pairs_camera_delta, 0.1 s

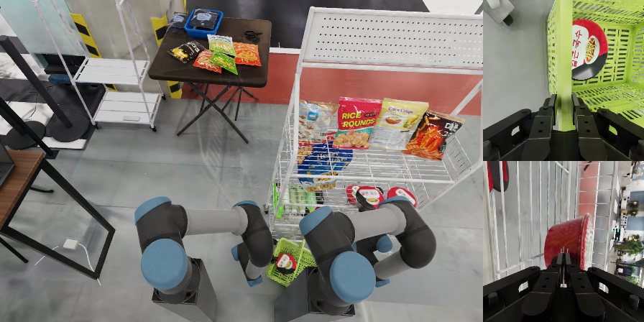R 680 264 1541, -3 -50 87, 1 -87 -50, 2. L 174 597 1607, 32 66 68, 84 14 -53, 17. Camera 1849, 2 -56 -83

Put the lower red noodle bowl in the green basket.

R: position x=+2 y=-3 z=-3 rotation rx=+0.2 ry=+0.5 rz=+0.1 grip=-1 | L: rotation rx=+0.0 ry=+0.0 rz=+0.0 grip=-17
